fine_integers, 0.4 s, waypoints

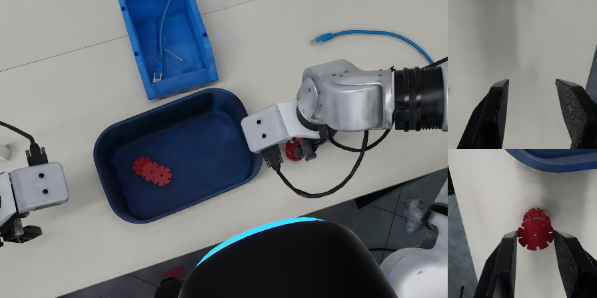R 231 -142 70, -3 8 -100, 100 -3 -4, 30. L 242 241 100, -1 -13 -99, -100 -2 1, 41. Camera 75 26 693, 28 -10 -96, -32 -95 0
23147,-14241,7013,-22020,-21310,-441,3015,24181,24106,10027,21685,-21297,1355,4064

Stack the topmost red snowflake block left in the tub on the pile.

23520,-15003,4613,-21754,-21950,-521,2540,24222,24135,10007,21704,-21287,1317,4005
